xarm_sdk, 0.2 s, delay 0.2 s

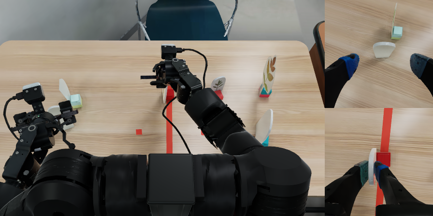R 430 -4 103, 42 10 -90, 6 -100 -8, 5. L 281 324 187, 68 22 -70, 31 -95 -1, 73. Camera -105 11 940, 46 0 -89, -1 -100 0
right.set_servo_cartesian([430.4, -3.7, 103.1, -175.0, -25.2, 1.4])
right.set_gripper_position(47)
left.set_servo_cartesian([280.6, 324.2, 186.9, -179.4, -45.6, 17.5])
left.set_gripper_position(675)

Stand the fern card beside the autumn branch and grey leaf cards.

right.set_servo_cartesian([430.7, -6.2, 139.3, -175.6, -25.3, 1.5])
right.set_gripper_position(0)
left.set_servo_cartesian([282.1, 322.4, 188.7, -179.8, -45.8, 17.7])
left.set_gripper_position(682)
